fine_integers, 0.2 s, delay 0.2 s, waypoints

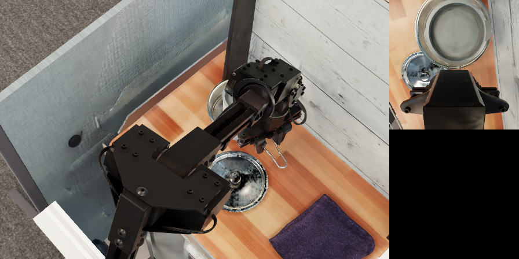R 348 89 59, 0 0 -100, 98 -19 0, 20. Camera 17 -147 852, 30 35 -89, 76 -65 0
34797,8865,5906,-24185,-20000,-43,1985

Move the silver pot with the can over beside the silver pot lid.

35137,8624,4572,-24258,-19884,-153,860
